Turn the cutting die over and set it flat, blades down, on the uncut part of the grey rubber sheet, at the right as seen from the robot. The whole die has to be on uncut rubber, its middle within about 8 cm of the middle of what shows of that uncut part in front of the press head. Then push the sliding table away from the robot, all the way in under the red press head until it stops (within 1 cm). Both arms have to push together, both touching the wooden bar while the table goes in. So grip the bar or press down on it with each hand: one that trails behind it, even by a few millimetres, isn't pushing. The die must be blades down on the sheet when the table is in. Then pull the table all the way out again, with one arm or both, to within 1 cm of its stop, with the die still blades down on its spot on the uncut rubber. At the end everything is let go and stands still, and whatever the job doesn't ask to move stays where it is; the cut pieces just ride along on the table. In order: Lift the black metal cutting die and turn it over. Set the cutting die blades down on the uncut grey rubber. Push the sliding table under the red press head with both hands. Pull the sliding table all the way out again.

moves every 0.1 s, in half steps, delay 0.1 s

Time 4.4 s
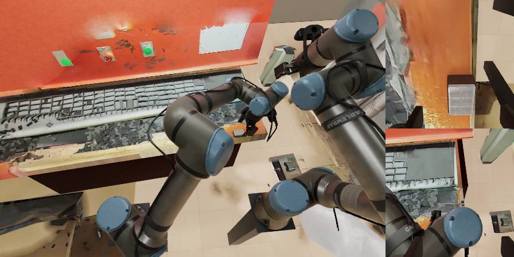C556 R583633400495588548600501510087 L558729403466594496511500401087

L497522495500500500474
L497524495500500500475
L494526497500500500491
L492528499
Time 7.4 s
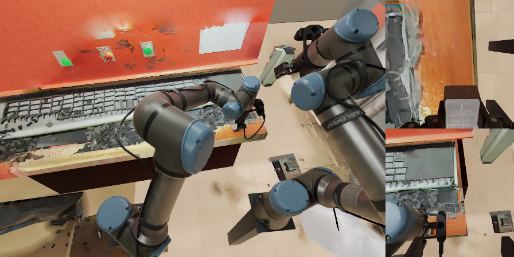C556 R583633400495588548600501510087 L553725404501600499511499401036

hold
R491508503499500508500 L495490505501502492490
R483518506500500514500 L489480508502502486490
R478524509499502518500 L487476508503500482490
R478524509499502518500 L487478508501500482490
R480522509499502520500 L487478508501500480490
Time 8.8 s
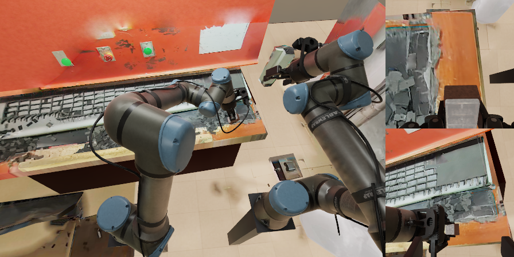C556 R573644403467582547594533508087 L547712409534594503511500401036

R480522509499502520500 L484476510501502482490
R480522509499500520500 L487478508501500482490
R479522507499500518500 L487478508503500482490
R479524507499502518500 L484478510503500480490
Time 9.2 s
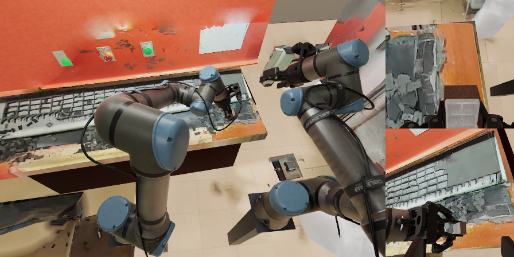C556 R569647405457578547589545507087 L544708411545589504510499401036

R479524507499502518500 L484478510503500482490
R480524509499502520500 L486478510501500480490
R478522509499500520500 L487478508501500480490
R481522507499502518500 L484478510501502480490
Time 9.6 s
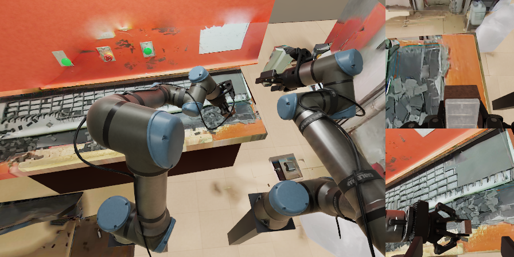C556 R565652406449572547583555506087 L541704413556583505510499401036

R481522507499502518500 L484478510503500482490
R481524507499502520500 L484478510503500482490
R480524509497500520500 L487478508501500482490
R479524507497500518500 L486478510501502480490
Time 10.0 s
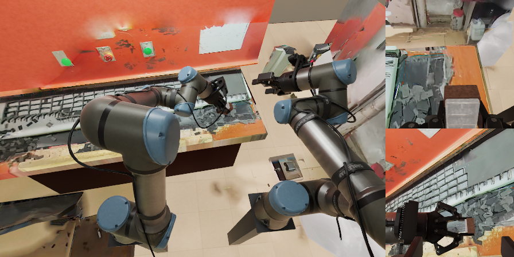C556 R561655408441565547576565505087 L538699415565575506510500400036

R478522509499502518500 L486478510501500480490
R481522507499502518500 L484478510503500480490
R481522507499502520500 L484478510503500482490
R481524507499500520500 L484478510503502480490
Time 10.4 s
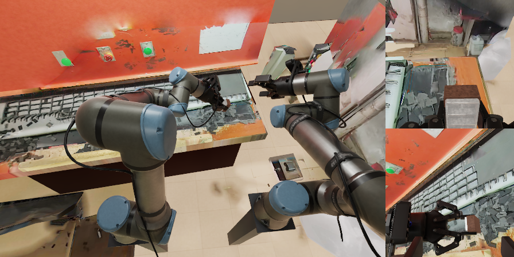C556 R558659409434558547568574504087 L536695418574566507510500400036

R479524507499502520500 L484478510501500482490
R481522507497502518500 L487480508501500480490
R479522507497502518500 L487482508501500480490
R479522507499500518500 L487482508501502480490
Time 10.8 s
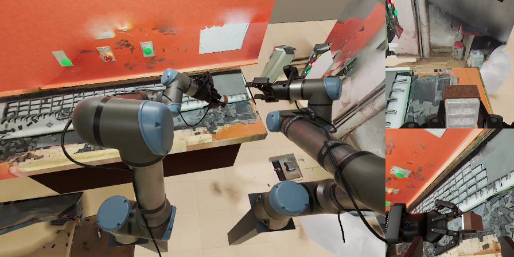C556 R554663411428550548558581503087 L533690419582557508510500400036

R479524507499500520500 L487486508501502482490
R479524507499500520500 L489488506501500482490
R481524507497502518500 L491490505501500482490
R481522507499502518500 L493490505501500480490
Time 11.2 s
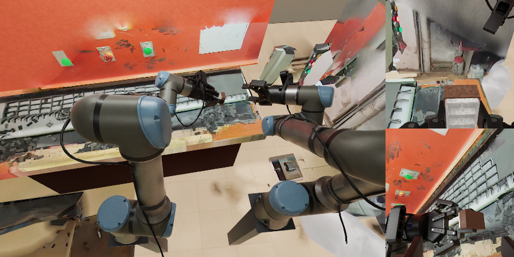C556 R550667412422540548547588503087 L531687421588546508509500400036

R479522507499500520500 L493492505501500480490
R479522507499500520500 L493494503501500480490
R479524507497500518500 L496498501500500490490
R479524507497502518500
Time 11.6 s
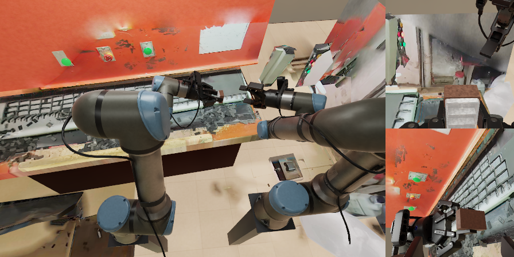C556 R547671414418531548536593502087 L529685422593535509509500400036

R479524507499500518500
R479522507499500518500
R480520509500500514500
R480520509498500512500
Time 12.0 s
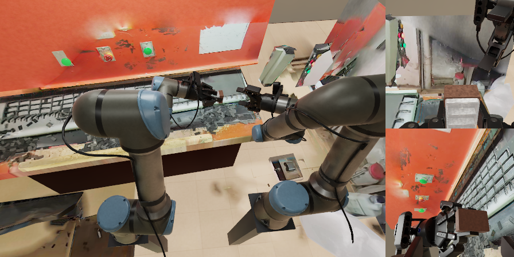C556 R543675415415522549526597501087 L529685422593535508509500400036

R483518508499500510500
R483516506499500510500
R489510504499500506500
R491508505501502506500
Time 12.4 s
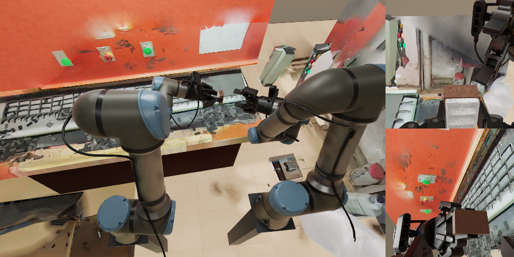C556 R540678416414516549519598501087 L529685422593535508509500400036

R491510505501502508500
R489512504499500510500
R489512504499500510500
R489508504499500508500
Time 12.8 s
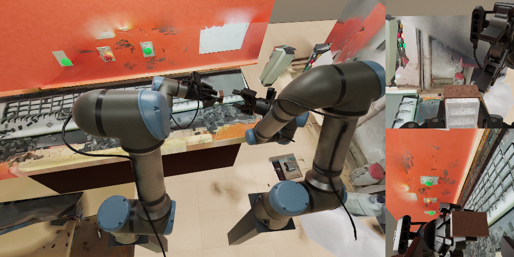C556 R538680417414512549514599500087 L529685422593535508509500400036

R489510504501500508500
R491508505
R494506501
R496504501499500504500
